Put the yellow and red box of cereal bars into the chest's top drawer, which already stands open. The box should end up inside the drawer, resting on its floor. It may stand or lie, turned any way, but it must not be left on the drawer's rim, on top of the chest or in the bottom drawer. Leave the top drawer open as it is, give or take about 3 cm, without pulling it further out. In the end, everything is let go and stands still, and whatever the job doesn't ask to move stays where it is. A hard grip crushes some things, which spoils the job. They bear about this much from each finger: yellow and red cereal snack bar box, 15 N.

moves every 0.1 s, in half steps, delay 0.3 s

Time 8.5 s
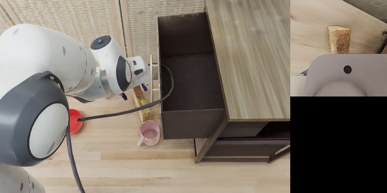C559 R483689368527596500592474531079e446559285

R505540504
R503526505502504499495
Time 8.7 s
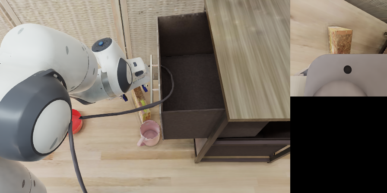C559 R483692368527596500591475532079e446560287

R502514503502506499495
R493504500502506499495
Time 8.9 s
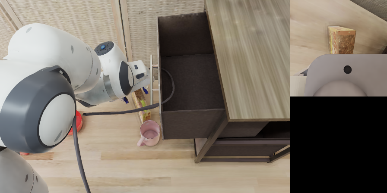C559 R484696368527596500591475533079e447562290

R486496497502506499495
R486494497502506499495
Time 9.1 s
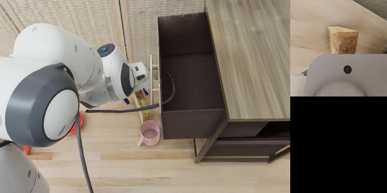C559 R484697368527596500591475533075e447563291

R479492495502506499495
R476490492502506499495
